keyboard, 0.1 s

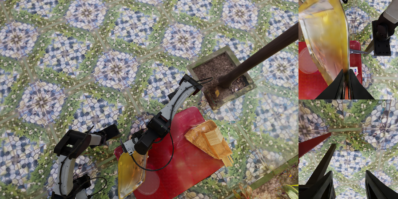R -369 1001 -256, 0 100 1, -90 1 -44, 49. L -76 852 -60, -52 77 -38, -51 8 86, 8. Camera 1116, 0 98 22, 100 0 0

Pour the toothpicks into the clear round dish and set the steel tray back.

R> x1 L> w1 x8
